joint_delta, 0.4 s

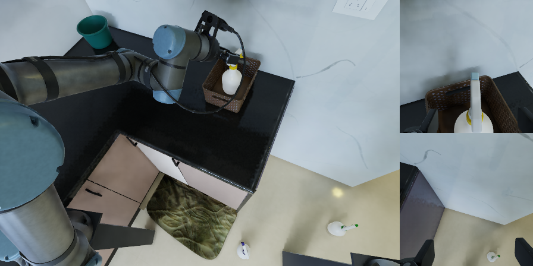R joints -74 -55 -111 -78 83 14, 379 -553 436, 47 -1 -88, 0 -100 1, 88. L joints -113 -117 -98 -5 81 8, 653 23 246, 64 -46 -62, -59 -81 0, 87. Camera 62 -2 771, 44 13 -89, 14 -99 -7

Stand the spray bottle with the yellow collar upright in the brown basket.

L519642402454485513500
